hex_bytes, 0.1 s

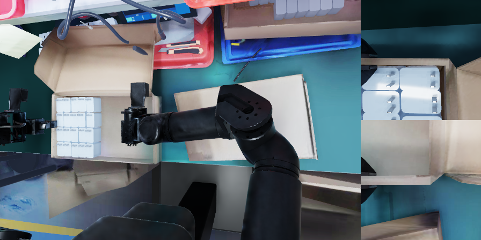R -291 821 -48, 0 100 0, 100 0 1, 10. L -708 789 -61, 0 100 0, 100 0 -4, 10. Camera 902, -24 97 -5, 97 24 0

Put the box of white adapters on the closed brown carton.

80881D750800800800FFF7FE81F7507F87FD801FFF
